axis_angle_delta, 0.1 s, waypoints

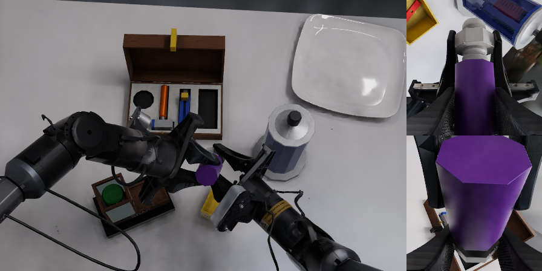R 303 -31 174, 68 71 -18, 64 -44 63, 36. L 270 -17 219, 9 -76 -64, 63 -45 63, 34. Camera 8 -37 985, 38 3 -92, 8 -100 0

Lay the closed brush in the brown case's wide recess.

right position: 0.0 0.0 0.0; rotation: 0.31 0.94 -0.15 0.4; gripper: 0.0
left position: 1.0 -0.1 -1.1; rotation: 0.41 -0.55 0.73 0.8; gripper: 0.0
